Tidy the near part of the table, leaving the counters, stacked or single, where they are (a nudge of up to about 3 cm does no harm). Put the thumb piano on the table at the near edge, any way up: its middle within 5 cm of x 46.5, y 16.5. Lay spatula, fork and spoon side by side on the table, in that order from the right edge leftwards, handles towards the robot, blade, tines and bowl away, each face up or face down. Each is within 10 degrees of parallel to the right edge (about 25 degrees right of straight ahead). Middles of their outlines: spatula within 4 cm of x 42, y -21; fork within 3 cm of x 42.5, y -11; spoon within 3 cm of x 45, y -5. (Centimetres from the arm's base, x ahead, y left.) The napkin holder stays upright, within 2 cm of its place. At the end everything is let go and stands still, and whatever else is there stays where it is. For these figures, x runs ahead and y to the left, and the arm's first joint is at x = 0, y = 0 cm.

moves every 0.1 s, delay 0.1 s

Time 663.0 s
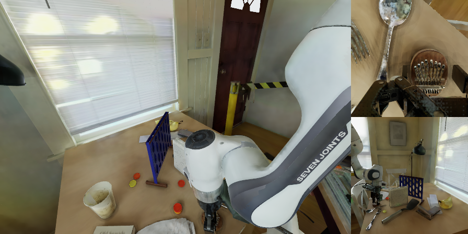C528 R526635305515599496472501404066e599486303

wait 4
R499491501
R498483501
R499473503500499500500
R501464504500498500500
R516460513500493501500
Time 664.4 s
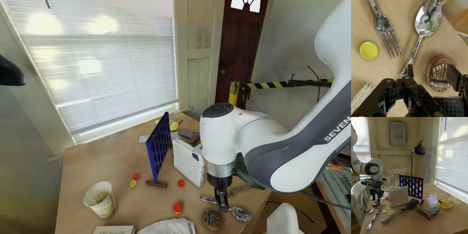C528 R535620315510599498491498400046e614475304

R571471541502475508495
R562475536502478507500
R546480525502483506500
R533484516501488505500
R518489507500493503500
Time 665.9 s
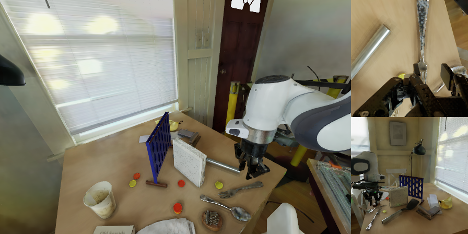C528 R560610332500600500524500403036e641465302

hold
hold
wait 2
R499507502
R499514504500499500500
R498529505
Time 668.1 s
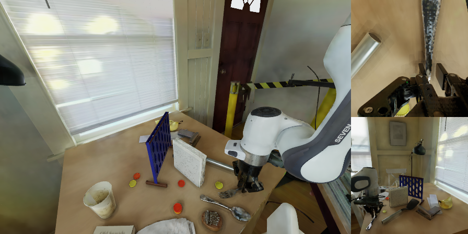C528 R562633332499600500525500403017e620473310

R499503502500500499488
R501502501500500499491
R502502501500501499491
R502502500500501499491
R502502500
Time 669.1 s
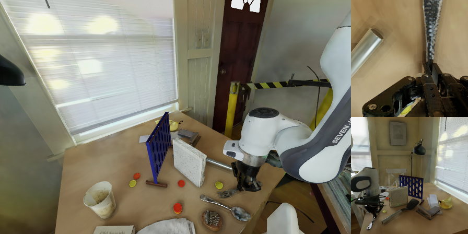C528 R561634332499600501526501403009e619473311

R504472504
R504458508
R504454510
R505455510
R505466505
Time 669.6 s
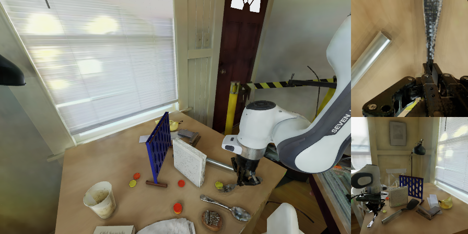C528 R561628335501600500524500403009e623471310

R506476501
R506484497
R506488495
R506489495
R506489495
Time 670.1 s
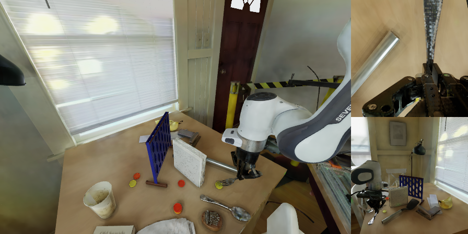C528 R561623337501600501524501403009e628469308

R505489496
R503491496
R501493497
R500497498
R499500498
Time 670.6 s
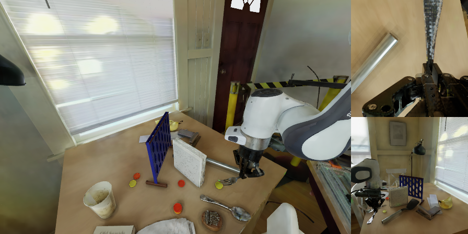C528 R563620336500600501526501403009e632468307

R498502499
R498503499
R498503499
R498503499
R498503499
R498503500
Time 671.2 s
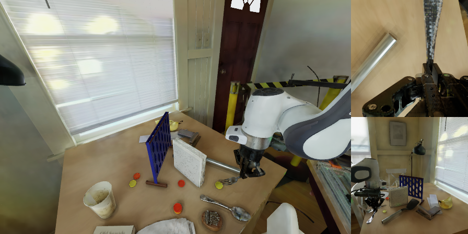C528 R563620336500600501526501403009e633468306

R498503500
R498502501
R497501501
R497500501
R497500501
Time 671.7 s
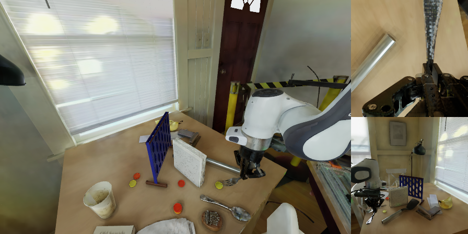C528 R563621336500600500526500403009e632468307

R497500501
R498500501
hold
hold
hold
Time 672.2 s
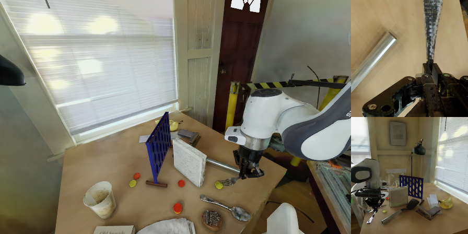C528 R562620336500600500526500403009e632468307

hold
R502499503500507500491
R503499506500514500491
R506498514500526500491
R509497523500535500491
R512496534500541500491
R514496542500544500491
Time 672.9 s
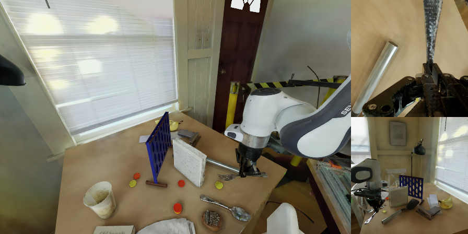C528 R563620339500600500500500400009e632468307

R515497548500546499491
R515498551500546499491
R515503553500546498491
R515508553499546498491
R513519544499538498491
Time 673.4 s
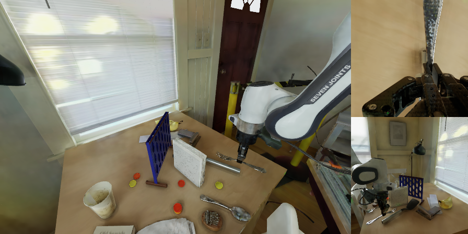C528 R567619357499600501446500416009e632469311

R511529535499530498491
R506534521499518498491
R503535513500510499491
R501531507500505499491
R500525505
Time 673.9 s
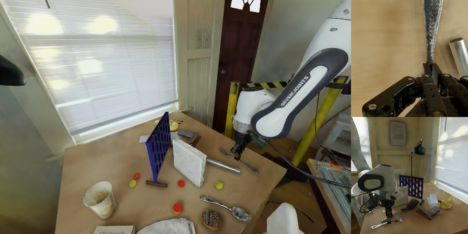C528 R570628366500600500423500436009e624473318

R499515504
R499508504
R499502504
R500500503
R501500503501500501527
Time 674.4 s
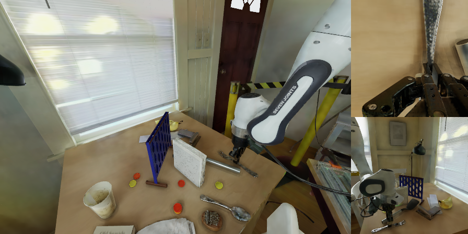C528 R570634367501600500422501437009e619476321

R501500502500500501527
R501500502500500500525
R502500501500500500515
R501500500500500500505
hold
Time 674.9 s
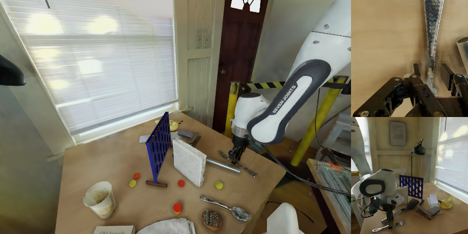C528 R570633368500600500422500438036e620476321

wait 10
R501494500
R501487500
R500477500
R499467500500499500500
R490462499500495499500
R481460499500492499500
R464462500500487498510
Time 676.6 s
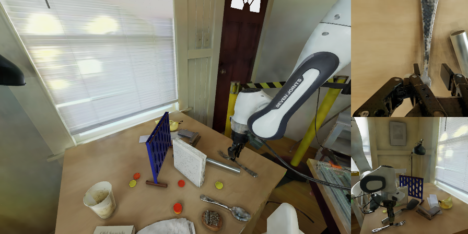C528 R567627368499600501424500436036e623474319

R449464500499482498510
R439469501499479498507
R434473503499477498500
R441481505500479497500
R449488506500482496500
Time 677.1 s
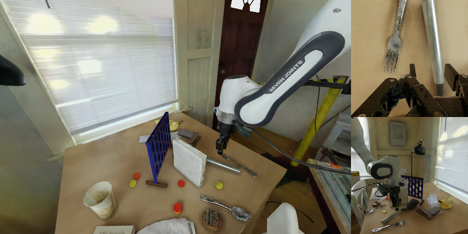C528 R548615368497600501440499420046e623473316

R463495506500486496500
R472498505500490496500
R484500504500494496500
R492500503500496496500
R496499502500497497500
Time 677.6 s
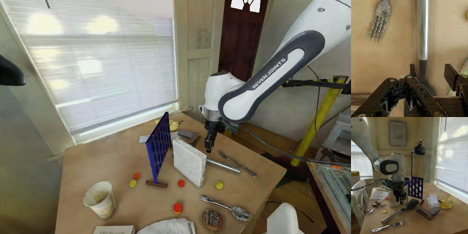C528 R536612369498600500452499413046e618476318

R498498501500498497500
R499498500500499497500
R499498500500499497500
R499498500
hold
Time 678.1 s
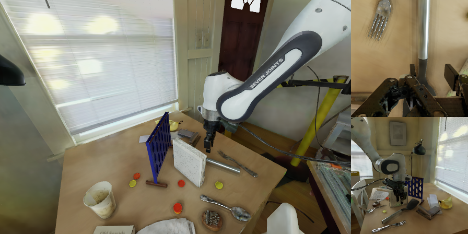C528 R535612369499600500453500412046e617477318

hold
R501501502
R501501502
hold
hold
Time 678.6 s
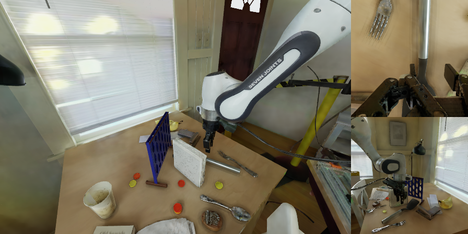C528 R535612369500600500454500411046e616477318

hold
hold
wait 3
R498505501
R496511501
R496525502
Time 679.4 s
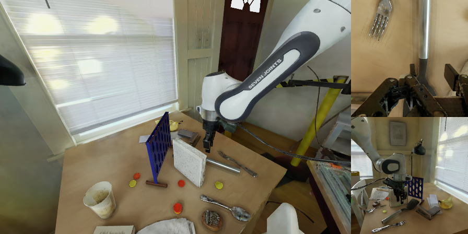C528 R535612369501600500453500412046e616478318

R495538502
R495545502
R495548502
R495541501
R495532500
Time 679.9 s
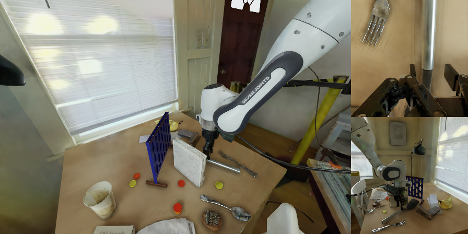C528 R536625369502600500453501411046e610482321

R495522500
R495516499
R495509499
R495505499500500503500
R494502499500500503500
